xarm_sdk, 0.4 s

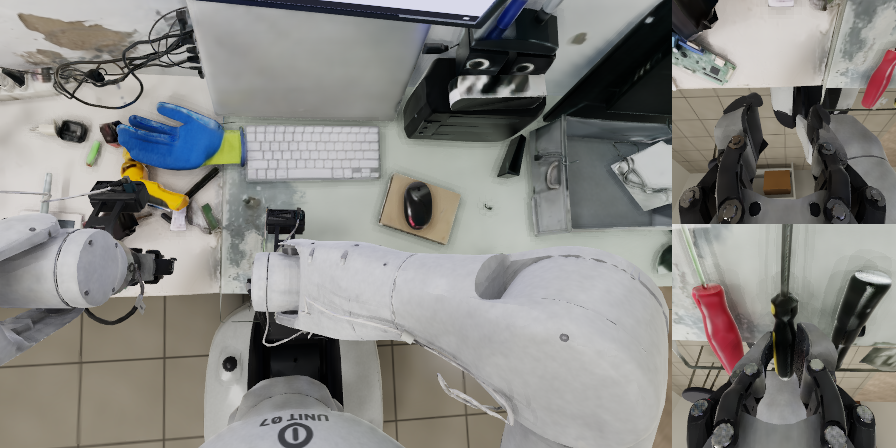R 271 2 25, 0 0 -100, -1 -100 0, 19. L 299 228 128, 0 -4 -100, 0 -100 4, 40. Camera 303 1 757, 10 -12 -99, -2 -99 12
right.set_servo_cartesian([271.4, 2.4, 24.8, -180.0, 0.2, -0.6])
right.set_gripper_position(137)
left.set_servo_cartesian([299.0, 227.7, 128.3, 177.9, 0.0, 0.0])
left.set_gripper_position(286)

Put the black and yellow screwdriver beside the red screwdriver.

right.set_servo_cartesian([271.2, 3.4, 16.8, -180.1, 0.0, 0.0])
right.set_gripper_position(0)
left.set_servo_cartesian([298.8, 227.6, 128.3, 177.9, -0.1, 0.0])
left.set_gripper_position(292)
